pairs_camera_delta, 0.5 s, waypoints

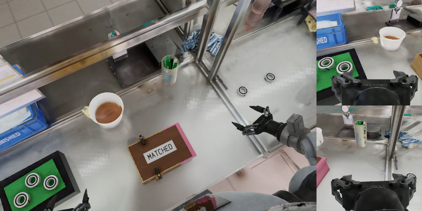R 326 34 896, -51 -31 80, 76 -59 26, 102. L -299 295 777, -11 -48 87, 99 -16 4, 102. Camera 988, 0 -40 -91

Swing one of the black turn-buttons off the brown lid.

R: position x=-68 y=+25 z=-11 rotation rx=-2.5 ry=-6.2 rz=-20.4 grip=-45
